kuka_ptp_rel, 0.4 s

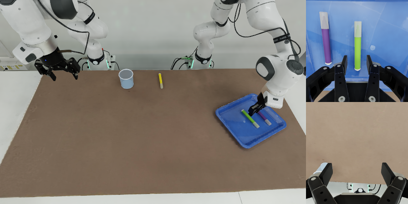R joints -3 0 5 -92 1 88 1, 535 -370 331, -7 2 -100, 4 -100 -2, 88. L joints 11 10 0 -118 0 129 -11, 558 560 64, 0 0 -100, 43 -90 0, 43. Camera 1051 -32 875, -58 3 -81, 4 100 2

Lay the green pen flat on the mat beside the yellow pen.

L: PTP_REL {A1 -0.12, A2 1.34, A3 0.03, A4 -0.79, A5 -0.02, A6 2.14, A7 -0.05}
L: GRIP(42.1)
